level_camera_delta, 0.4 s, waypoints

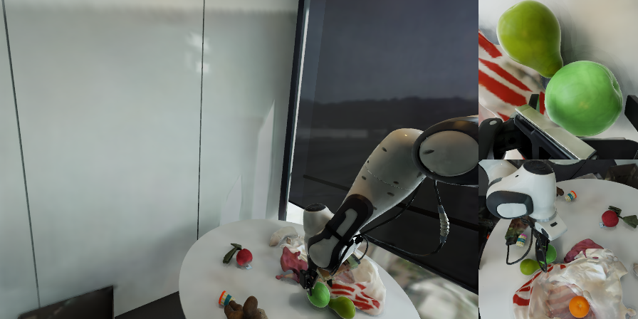R 347 575 650, 20 98 6, -93 21 -29, 88. Camera 639, 1 14 99, 100 -7 0

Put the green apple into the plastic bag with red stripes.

R500515505499499501501
